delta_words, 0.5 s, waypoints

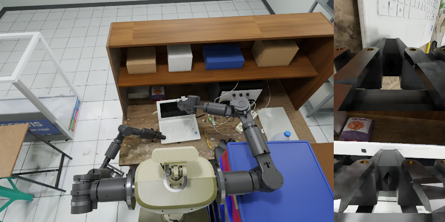R 85 1152 862, -12 67 73, 99 -1 17, 0. L -50 1306 640, 76 64 12, 63 -77 10, 0. Camera 1349, -2 83 56, 100 2 0

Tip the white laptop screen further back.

R left 7 down 19 away 32 tipaway 0 L right 1 down 3 away 1 tipaway 0
